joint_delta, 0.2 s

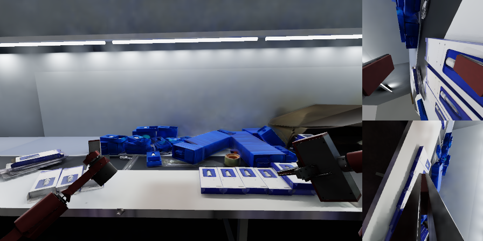R joints 165 -77 -73 -105 46 130 -100, 558 -315 176, 71 50 -50, 41 29 87, 0. L joints -147 -89 127 -71 22 77 36, 874 407 95, 85 36 -38, -35 -15 -93, 91. Torso joints 234. Base. Camera 70 0 432, 98 -1 -18, -1 -100 -1

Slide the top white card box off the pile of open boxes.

L504505500490498499502501 B500500500
